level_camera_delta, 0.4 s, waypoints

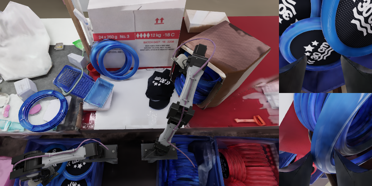R 330 718 504, 18 89 41, 68 -42 61, 36. L -614 1225 8, -13 98 -14, -75 -1 66, 62. Camera 995, 1 88 48, 100 -1 0

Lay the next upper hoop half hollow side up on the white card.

R443486442515496504464 L533356550517510507501
